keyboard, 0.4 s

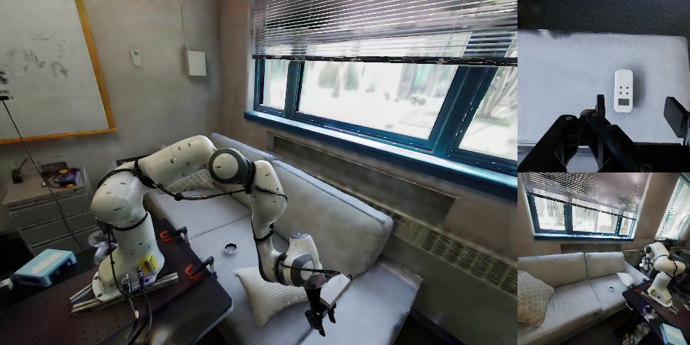R 285 807 421, 34 85 -40, -76 0 -65, 62. Camera 1043, 2 44 90, 100 -5 0

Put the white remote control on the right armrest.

esc
